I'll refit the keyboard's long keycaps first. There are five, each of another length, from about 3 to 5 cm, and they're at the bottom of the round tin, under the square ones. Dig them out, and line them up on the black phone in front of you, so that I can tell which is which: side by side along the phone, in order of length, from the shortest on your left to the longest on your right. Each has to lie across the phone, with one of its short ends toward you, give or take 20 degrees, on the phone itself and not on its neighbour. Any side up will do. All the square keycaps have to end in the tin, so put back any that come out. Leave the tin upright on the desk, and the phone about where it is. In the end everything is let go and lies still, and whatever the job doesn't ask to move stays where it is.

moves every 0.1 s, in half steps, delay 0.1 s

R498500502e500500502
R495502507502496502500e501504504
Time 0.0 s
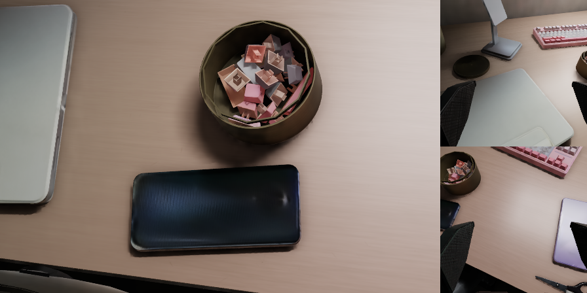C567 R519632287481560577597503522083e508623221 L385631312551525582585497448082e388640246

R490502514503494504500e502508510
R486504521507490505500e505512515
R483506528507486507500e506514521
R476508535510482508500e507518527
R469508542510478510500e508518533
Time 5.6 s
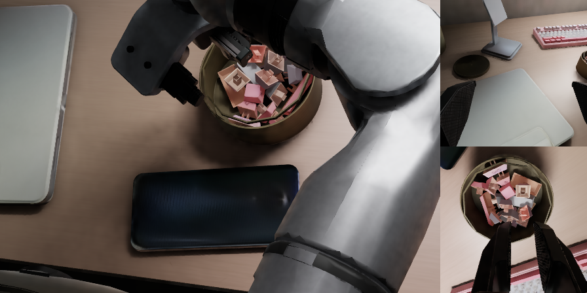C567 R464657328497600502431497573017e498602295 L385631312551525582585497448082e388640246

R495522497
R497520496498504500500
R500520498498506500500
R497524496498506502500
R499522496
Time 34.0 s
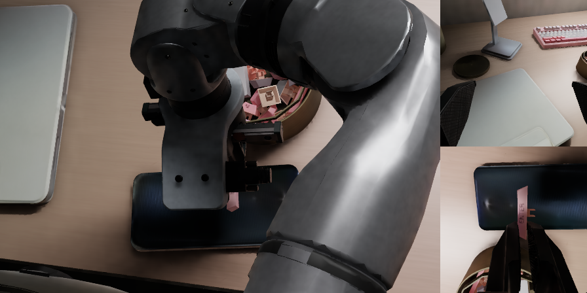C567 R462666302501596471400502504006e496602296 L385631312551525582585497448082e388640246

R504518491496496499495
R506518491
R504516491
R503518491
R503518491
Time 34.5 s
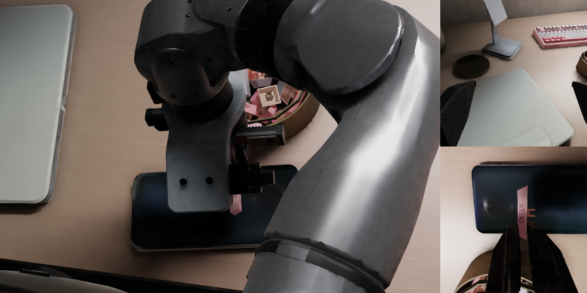C567 R462669302501595470400502502006e495603296 L385631312551525582585497448082e388640246

R504518491
R504516491
R504514491
R503516491
R504518491
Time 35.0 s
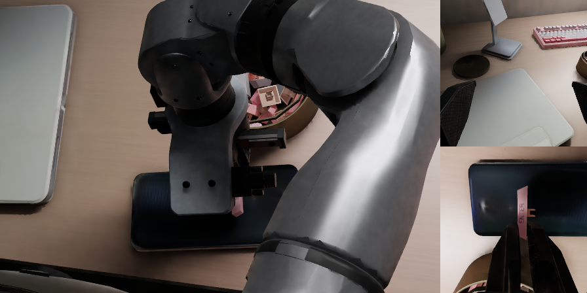C567 R462671302501595470400502502006e495605296 L385631312551525582585497448082e388640246

R504518491
R504512491
R503510491
R503508491
R504508491
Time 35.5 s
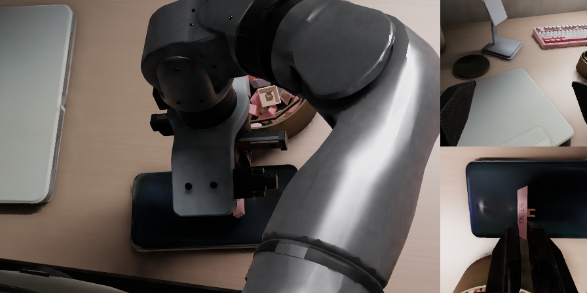C567 R462672302501596470400502502006e494606296 L385631312551525582585497448082e388640246

R504508489
R504508489
R503504493
R501502496
R499502496
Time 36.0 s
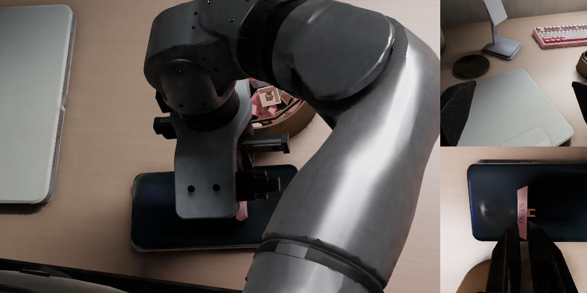C567 R462673301502595470400502502006e494606296 L385631312551525582585497448082e388640246

hold
hold
hold
R500500500500500500514
R500500500500500500507
hold
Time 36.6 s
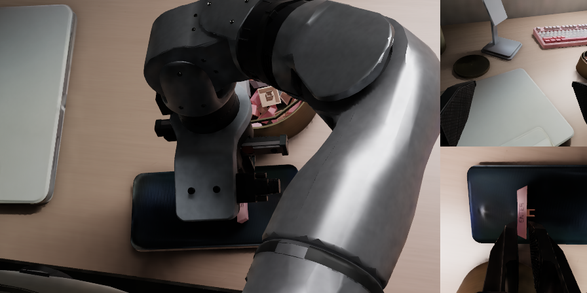C567 R462673301502595469400502502015e494606296 L385631312551525582585497448082e388640246

hold
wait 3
R501488504
R499476508
R499472508
R499470514505498503500
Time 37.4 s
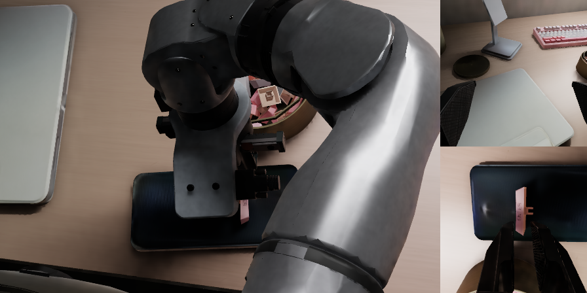C567 R463671302502595469400503502013e495605296 L385631312551525582585497448082e388640246

R499470518509496506500
R500468522514496508500
R500468524516494507500
R500470524513494506500
R501474528515494505523
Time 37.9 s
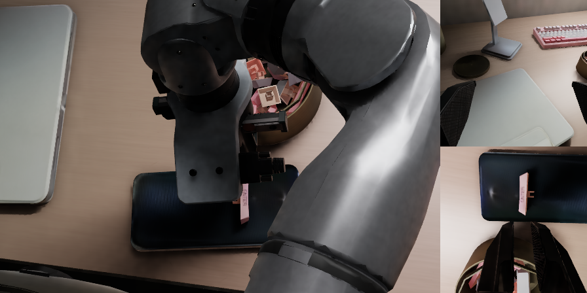C567 R463665305500597476400500499013e497601296 L385631312551525582585497448082e388640246

R503478530516494507523
R504480534518494507513
R504480536518494507500
R505478538520494507500
R503482528515496505500
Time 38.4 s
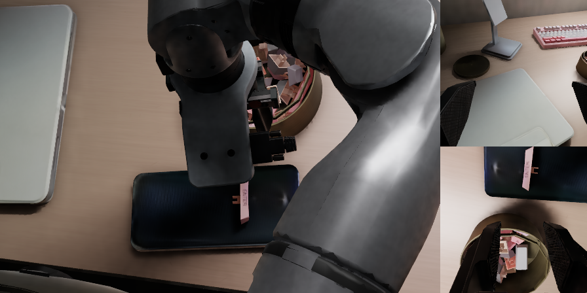C567 R465662311496599487400496494035e499598295 L385631312551525582585497448082e388640246

R503484528515496503500
R501484528513496506500
R504482532515496505500
R504482532515496505500
R503484528515496503500
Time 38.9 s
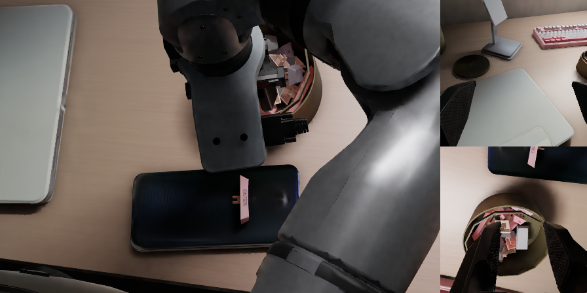C567 R466659316494600495401493490035e501597294 L385631312551525582585497448082e388640246

R503484526513498504500
R505484526513498504500
R502484524511498504500
R501488518509498503500
R502482524511498502500
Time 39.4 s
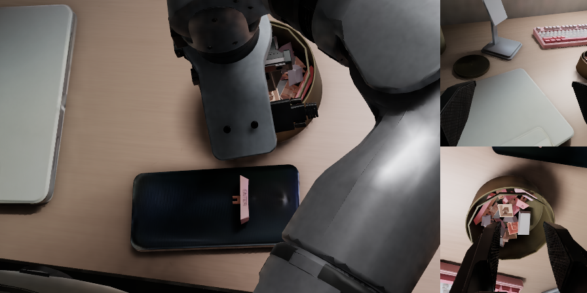C567 R466658319492600501401492488035e502596293 L385631312551525582585497448082e388640246

R503478530515496503500
R506474535519496505500
R506474535519496505500
R503480526513496504500
R499486514509498503500
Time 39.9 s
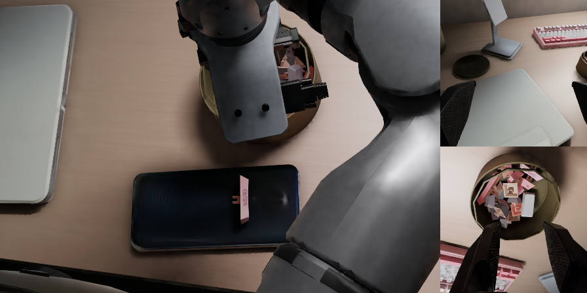C567 R468655324490599510402491484035e503594293 L385631312551525582585497448082e388640246

R498490511
R497490509
R497492509
R497492509
R499492506
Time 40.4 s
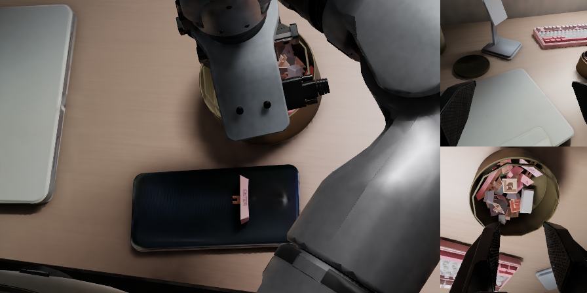C567 R467654324489599511402491483035e503594293 L385631312551525582585497448082e388640246

R501494504
hold
hold
hold
R494510503510496500491
R491522506519494503491
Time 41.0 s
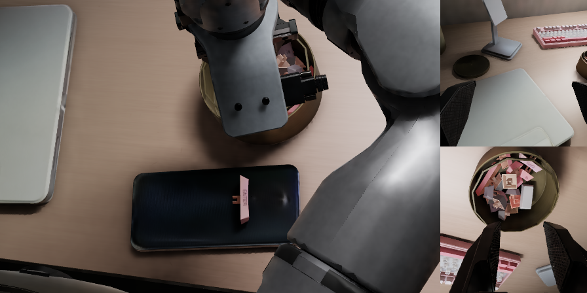C567 R467654325489599513402491483034e503594292 L385631312551525582585497448082e388640246

R489530506525492504494
R487528508527492503500
R485524509527492503500
R485522509525492504500
R487520508521494504500
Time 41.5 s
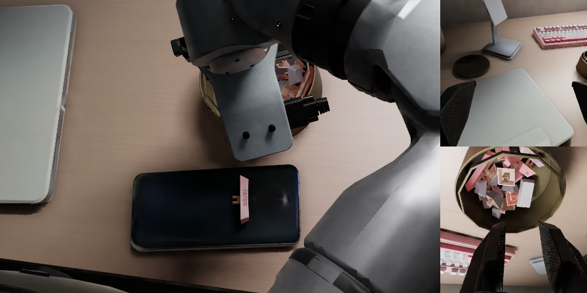C567 R465660327486594531403493476027e507599290 L385631312551525582585497448082e388640246

R489518508517494503500
R493518507513496502500
R495518505508496501500
R492520501506496499500
R494520499504498499500
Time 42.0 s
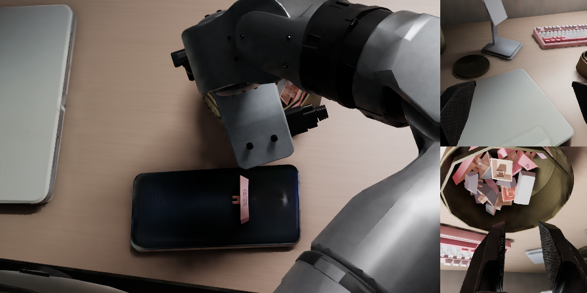C567 R463663329483590540404494473027e507602289 L385631312551525582585497448082e388640246

R496520499504498499500
R498518500504498499500
R498514498
R498514498
R497516496
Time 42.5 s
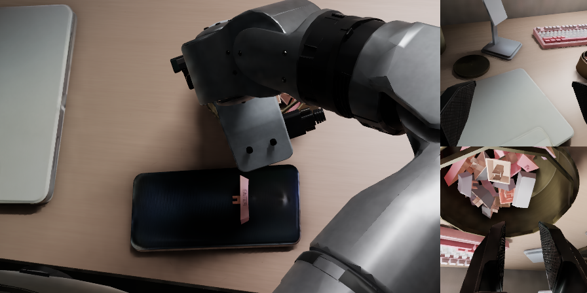C567 R463665330483589542404495473027e507604290 L385631312551525582585497448082e388640246

R498516498
R498516498
R498518498
R500518498
R500518498
